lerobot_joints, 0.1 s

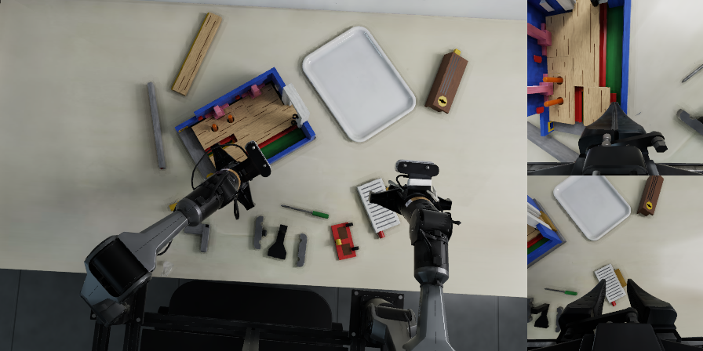R joints -4 74 -47 2 46 -4, 280 -317 157, 40 0 -92, -2 -100 -1, 37. L joints -43 109 -64 11 34 5, 313 45 57, 33 -12 -94, -80 -56 -21, 0. Camera 127 -26 1315, 14 1 -99, 7 -100 0
{"right_j1.pos": -4.2, "right_j2.pos": 73.7, "right_j3.pos": -46.6, "right_j4.pos": 2.1, "right_j5.pos": 46.2, "right_j6.pos": -4.0, "right_grip.pos": 37, "left_j1.pos": -42.9, "left_j2.pos": 108.8, "left_j3.pos": -64.3, "left_j4.pos": 10.6, "left_j5.pos": 33.6, "left_j6.pos": 5.3, "left_grip.pos": 0}

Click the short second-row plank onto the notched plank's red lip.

{"right_j1.pos": -4.2, "right_j2.pos": 73.7, "right_j3.pos": -46.6, "right_j4.pos": 2.1, "right_j5.pos": 46.2, "right_j6.pos": -4.0, "right_grip.pos": 38, "left_j1.pos": -42.9, "left_j2.pos": 110.7, "left_j3.pos": -63.7, "left_j4.pos": 11.0, "left_j5.pos": 32.0, "left_j6.pos": 4.8, "left_grip.pos": 0}
